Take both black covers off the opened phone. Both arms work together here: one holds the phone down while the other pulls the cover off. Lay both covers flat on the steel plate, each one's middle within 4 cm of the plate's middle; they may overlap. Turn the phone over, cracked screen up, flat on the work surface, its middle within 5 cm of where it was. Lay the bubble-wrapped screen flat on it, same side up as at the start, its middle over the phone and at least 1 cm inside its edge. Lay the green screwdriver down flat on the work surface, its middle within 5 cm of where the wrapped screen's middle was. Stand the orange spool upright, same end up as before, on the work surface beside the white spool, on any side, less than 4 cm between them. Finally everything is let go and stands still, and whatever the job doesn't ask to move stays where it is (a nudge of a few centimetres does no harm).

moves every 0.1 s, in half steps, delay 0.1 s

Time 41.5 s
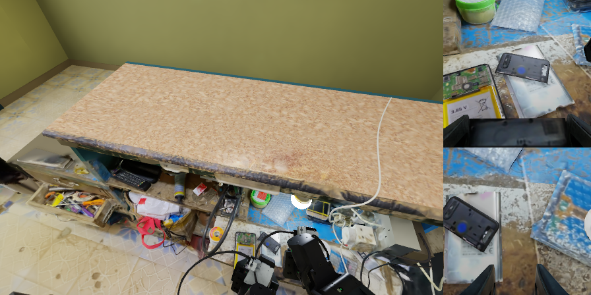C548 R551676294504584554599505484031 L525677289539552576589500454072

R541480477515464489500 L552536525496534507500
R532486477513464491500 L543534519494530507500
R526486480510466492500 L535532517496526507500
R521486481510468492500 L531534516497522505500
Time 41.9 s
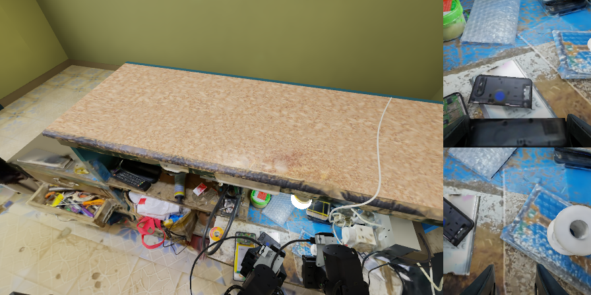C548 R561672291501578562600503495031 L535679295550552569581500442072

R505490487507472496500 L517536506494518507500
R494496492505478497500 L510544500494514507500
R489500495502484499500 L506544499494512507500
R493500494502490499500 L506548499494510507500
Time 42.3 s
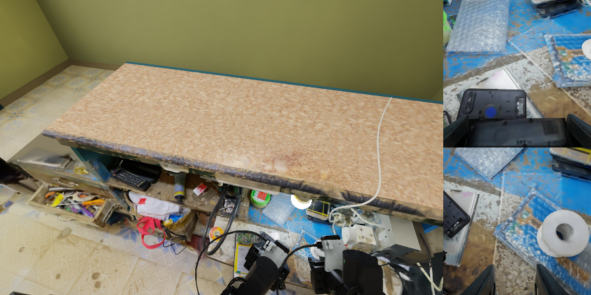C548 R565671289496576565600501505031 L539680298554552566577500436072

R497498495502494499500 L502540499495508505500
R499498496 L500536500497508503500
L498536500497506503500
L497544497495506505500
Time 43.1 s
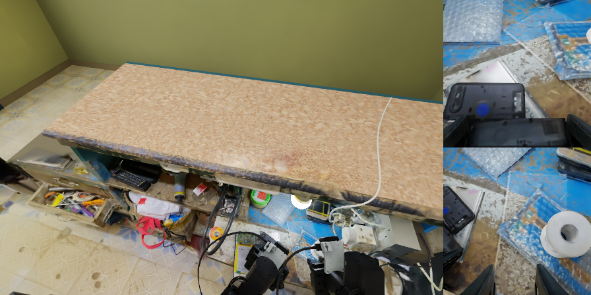C548 R564670289494575566600500510031 L540686299555553565576500435072

L495528495497506505500
L495528495495506505500
L495528495495506505500
L495526495495504505500
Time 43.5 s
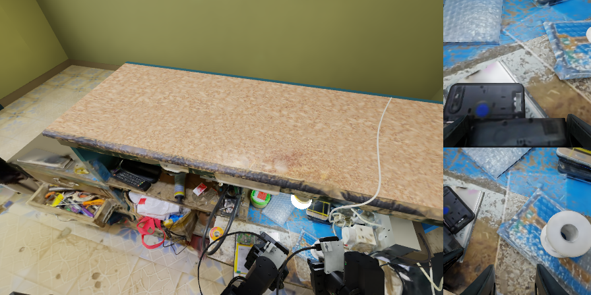C548 R564670289494575566600500510031 L540687299556553564575501434072

L497516495
L499508496
L499504498
L498504500
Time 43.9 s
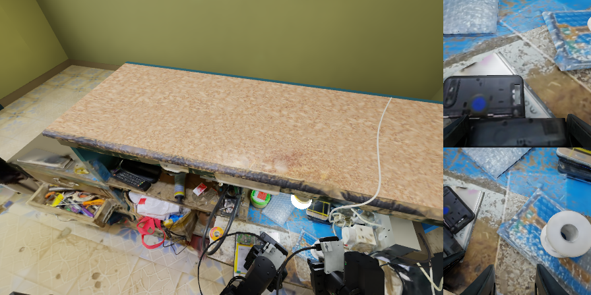C548 R564670289494575566600500510031 L540689298556555562574501433072

hold
hold
hold
L500500500500500500517
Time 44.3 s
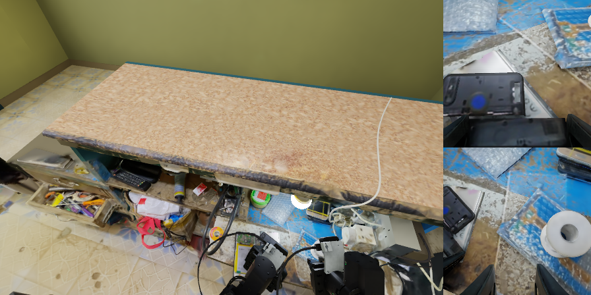C548 R564670289494575566600500510031 L539689298556555562574501433072

L500500500500500500517
L501488502503500497508
L503476505505500495500
L503454505505500495500
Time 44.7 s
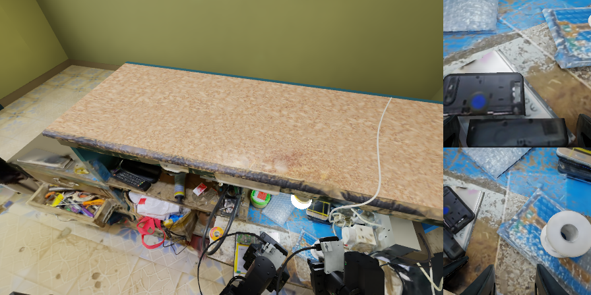C548 R564670289494575566600500510031 L539689298556555562574501433088

L505432503508500494500
L507414506508500492500
L508400508511500490500
L490416500508486492500
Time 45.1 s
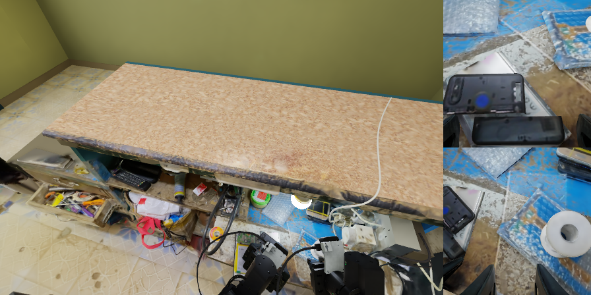C548 R564670289494575566600500510031 L539687298555557561574501433088

L471436491504472493500
L453460482499460496500
L439484473494452499500
L438494466494450501500
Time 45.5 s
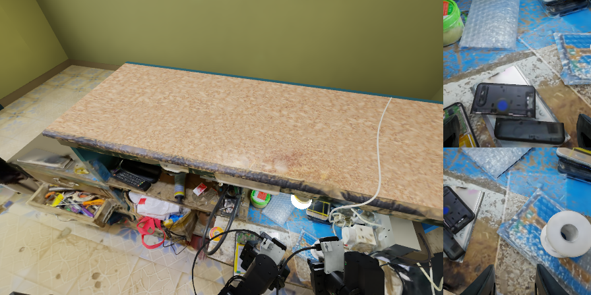C548 R564670289494575566600500510031 L534678298548556567581500442088

L435494470494446499500
L436494476497446497500
L439494481499450496500
L449494483501458496500
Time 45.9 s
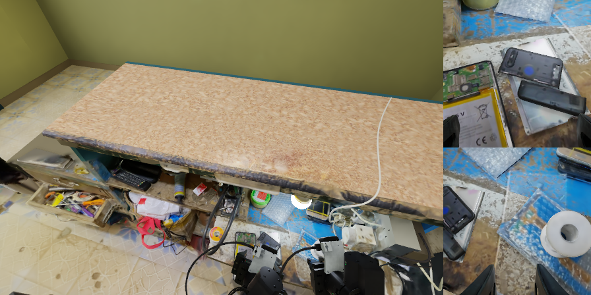C548 R564670289494575566600500510031 L526681294530562573592501462088

L458494486503466497500
L466494486503472497500
L471496485502478499500
L475498486502480499500
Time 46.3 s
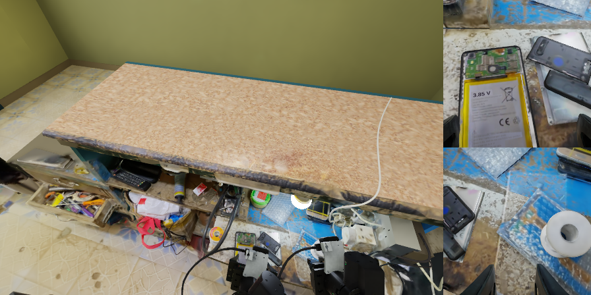C548 R564670289494575566600500510031 L520683293518563575597501476088

L477498484502482500500
L477502484502484500500
L479502485502484500500
L481502485502486500500
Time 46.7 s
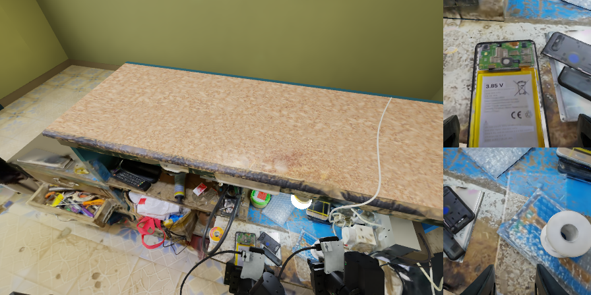C548 R564670289494575566600500510031 L518684293512564576599501483088

L485502484502490500500
L489500487502494500500
L491500485
L491500485
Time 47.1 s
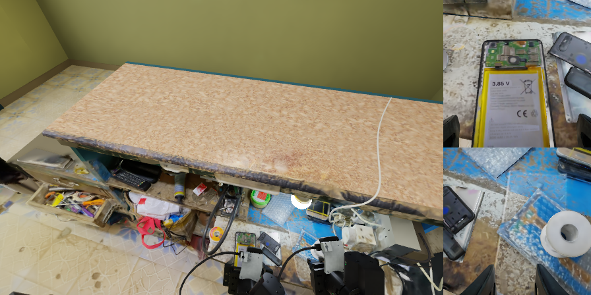C548 R564670289494575566600500510031 L517684292510564576599500486088

L491500485
L491500485
L493498488
L495494495
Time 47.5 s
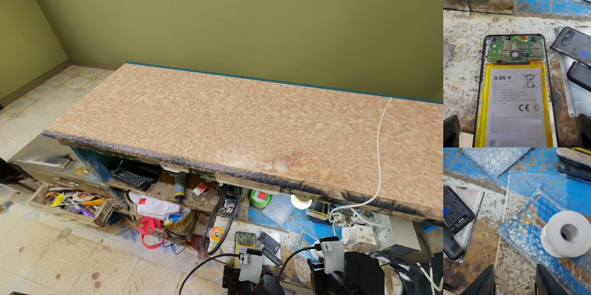C548 R564670289494575566600500510031 L516685291509564576599502487088

L498490500
L500490500
L502494500
hold
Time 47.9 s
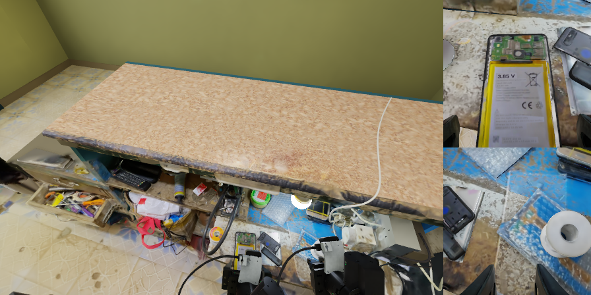C548 R564671289494575566600500510031 L515684291508564577599502488088

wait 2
L500510500
L500520500
L500526500
L500534500
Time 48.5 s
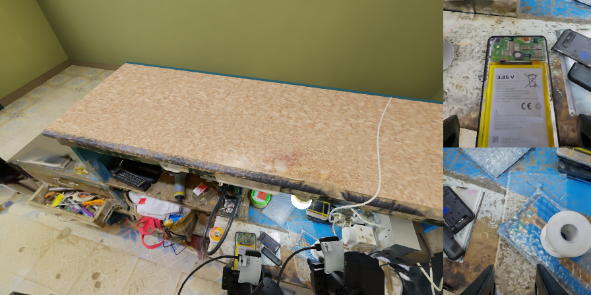C548 R564671289494575566600500510031 L516684291509563578599500488088

L499540498
L497544495497500505500
L497542497
L497542497497500505500
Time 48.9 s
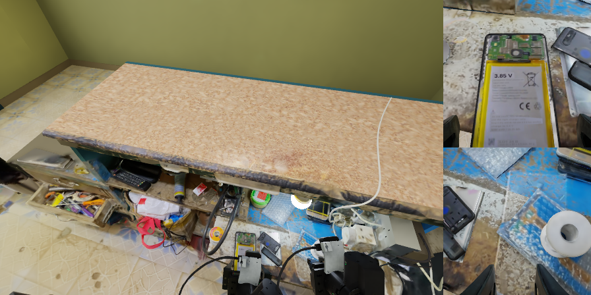C548 R564671289494575566600500510031 L516686291510562578599500488088

L495538497495500505500
L497530497495500505500
L496524499
L498524500
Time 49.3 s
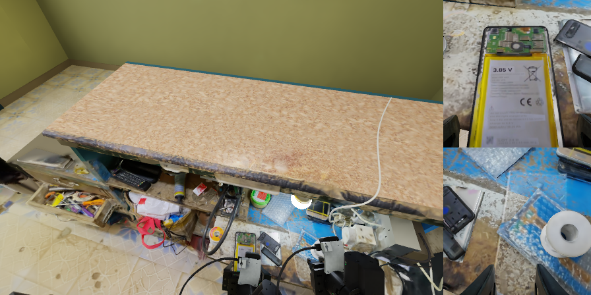C548 R564671289494575566600500510031 L516688291509562578599500488088

L498522500
L498522500
L498516500
L501508502
L500506500
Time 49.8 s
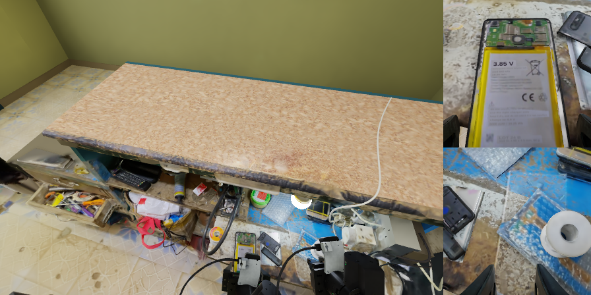C548 R564671289494575566600500510031 L515690291508563577599501488088

L500506500
L500506500
L500506500
L500506500
L500506500
L500504500
L499504498
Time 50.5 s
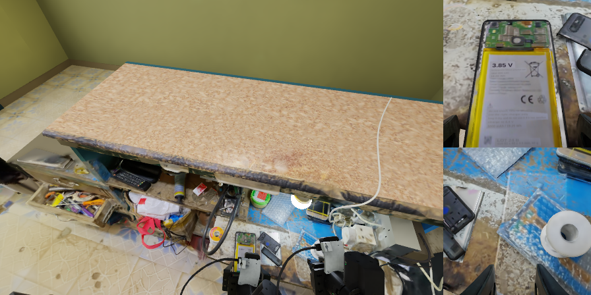C548 R564671289494575566600500510031 L516690291508563577599500489088

L500504498
L500504498
L499504498500502502492
L499504498500502502492
L499504498500502502484
L499504498500500502484
L497504497500500502484
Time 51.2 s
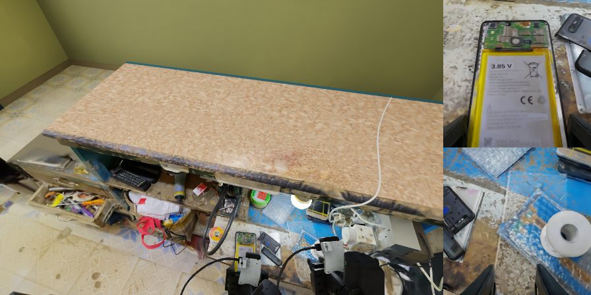C548 R564671289494575566600500510031 L516690291509563578599500488073

L497504497500500502484
L497504497500500502492
L497504497500500502492
L497504497500500502492
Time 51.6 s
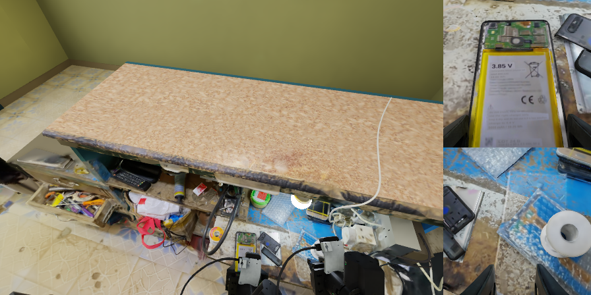C548 R564671289494575566600500510031 L516690291509563577599500488072

L497504497
L497504497
L497504497
L497504497
L497504497
L497504497
R500496500500500500540 L498494500500500498490
R500494502502500500540 L500484502503500497490
R500494502502500500539 L500470498
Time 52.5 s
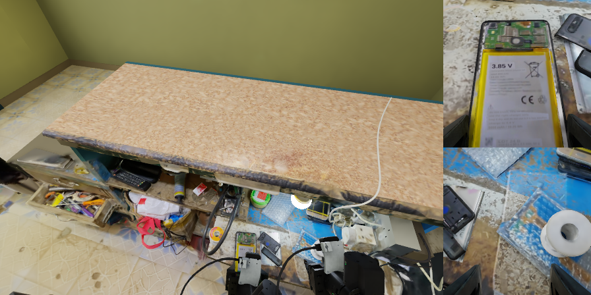C548 R564671288494575566600500510060 L516690291509563578599500488072

R501492502502500500521 L501454496503500495490
R501494502502500500509 L501444494506500493490
R499492504 L505436495509500490490
R497492503 L514418495507502479490
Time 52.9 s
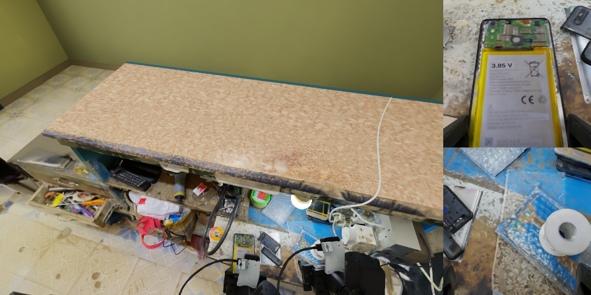C548 R564671288494575566600500509090 L514690289507565576599503488072

R497492503 L522400495505506470490
R495488505501500504500 L530388497504508458490
R490486506502502509500 L536378503507508448490
R482478508499506520500 L536384505502504441490
